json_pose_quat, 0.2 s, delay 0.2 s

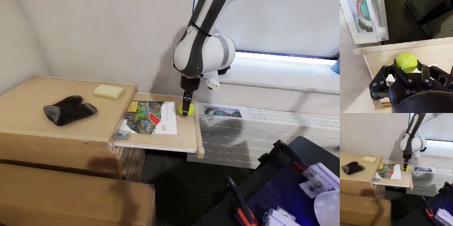R 532 -13 -10, -1 0 -100, -72 70 1, 68. Camera 137 358 407, 63 -45 -64, -54 -84 6
{"arm": {"position": [0.532, -0.013, -0.010], "rotation": [0.004, 0.388, -0.921, -0.002], "gripper": 0.068}}

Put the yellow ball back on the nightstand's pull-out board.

{"arm": {"position": [0.539, -0.008, 0.024], "rotation": [-0.001, 0.384, -0.923, -0.002], "gripper": 0.090}}
